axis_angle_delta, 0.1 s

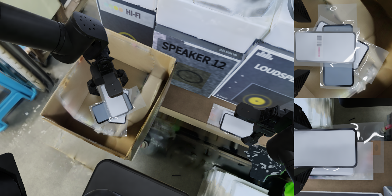R 477 -302 63, 0 0 -100, 100 0 0, 78. L 395 276 146, 0 0 -100, -72 70 0, 94. Camera 164 16 913, 31 13 -94, 40 -92 0

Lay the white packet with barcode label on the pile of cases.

right position: 0.8 -0.1 -0.6; rotation: 0.97 -0.21 0.12 0.1; gripper: 6.2
left position: -0.1 0.0 -1.0; rotation: -0.53 0.44 0.73 0.1; gripper: 9.4
